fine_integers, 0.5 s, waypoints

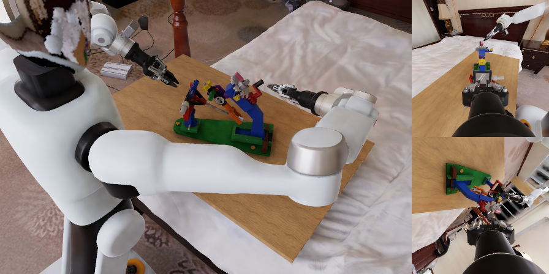R 588 -163 364, 17 95 -28, -72 31 62, 31. L 438 139 311, 42 -67 -61, -85 -53 0, 22. Camera -198 -616 1003, 52 49 -70, 69 -72 0
58825,-16295,36364,-7254,19906,13810,3097,43804,13852,31072,21741,-12106,10747,2208

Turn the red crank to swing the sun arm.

59473,-10602,34686,-7151,20026,14040,3016,43800,13864,31059,21740,-12108,10740,2194
